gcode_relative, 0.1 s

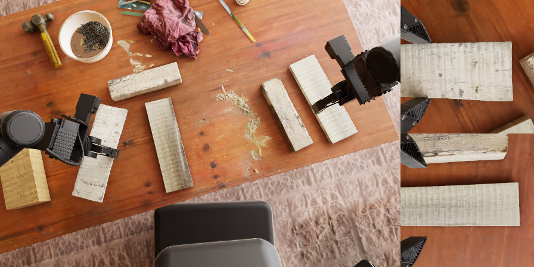R 452 -354 63, 0 -1 -100, 41 -91 0, 108. L 311 341 42, 0 0 -100, -23 -97 0, 89. Camera 207 0 945, 17 4 -98, 1 -100 -4

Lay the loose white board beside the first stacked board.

T2 G91 G1 X2.1 Y-14.6 Z4.8 A-0.1 B0.0 C1.2 S48.1
